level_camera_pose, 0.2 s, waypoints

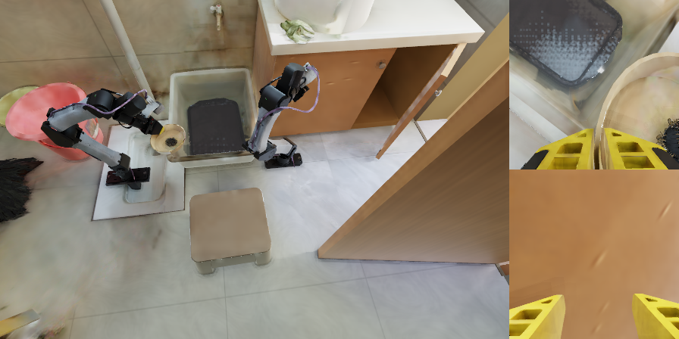R 186 689 813, 39 35 85, 68 51 -52, 46. L -375 839 679, 56 79 26, 69 -27 -68, 7. Camera 1164, 2 86 50, 100 -2 0
R547672453539535585568551448046 L406710420556579526569473432007

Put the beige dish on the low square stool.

R546672453539535585568551448045 L413709416558577525565474429000
